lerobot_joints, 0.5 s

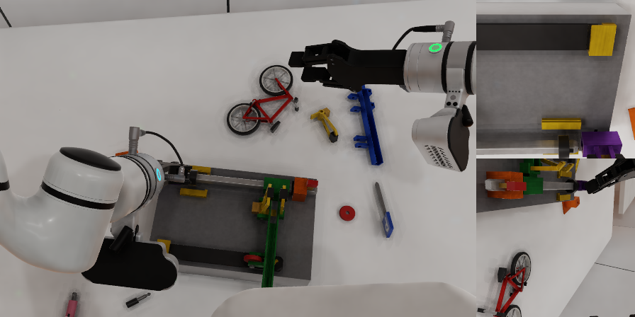R joints 32 91 -105 -56 113 52 177, 477 -94 184, 42 77 -48, 5 51 86, 32. L joints -77 -82 -5 -101 -37 50 -104, 392 104 92, 47 -12 -88, 21 98 -2, 17. Camera 87 33 753, 42 -4 -91, -10 -100 0
{"right_j1.pos": 32.5, "right_j2.pos": 91.1, "right_j3.pos": -104.9, "right_j4.pos": -56.5, "right_j5.pos": 113.5, "right_j6.pos": 52.1, "right_j7.pos": 177.0, "right_grip.pos": 52, "left_j1.pos": -76.6, "left_j2.pos": -81.8, "left_j3.pos": -4.6, "left_j4.pos": -101.1, "left_j5.pos": -36.7, "left_j6.pos": 50.4, "left_j7.pos": -104.4, "left_grip.pos": 27}

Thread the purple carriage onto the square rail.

{"right_j1.pos": 32.5, "right_j2.pos": 91.1, "right_j3.pos": -104.9, "right_j4.pos": -56.5, "right_j5.pos": 113.5, "right_j6.pos": 52.1, "right_j7.pos": 177.0, "right_grip.pos": 53, "left_j1.pos": -77.1, "left_j2.pos": -81.7, "left_j3.pos": -4.8, "left_j4.pos": -100.9, "left_j5.pos": -37.3, "left_j6.pos": 49.9, "left_j7.pos": -103.6, "left_grip.pos": 0}
